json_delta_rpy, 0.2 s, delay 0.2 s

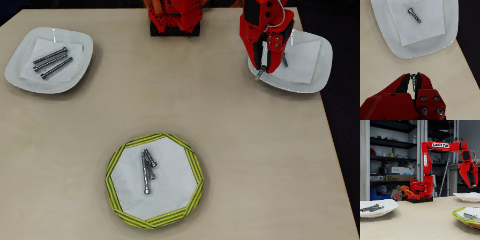R 166 150 83, 15 13 -98, 55 81 20, 9. Camera 460 10 457, -47 0 -88, 0 100 0

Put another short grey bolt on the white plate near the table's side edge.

{"arm": {"position": {"x": -17.4, "y": 19.4, "z": -1.1}, "rotation": {"roll": 0.5, "pitch": 0.6, "yaw": 1.9}, "grip": 0.00}}
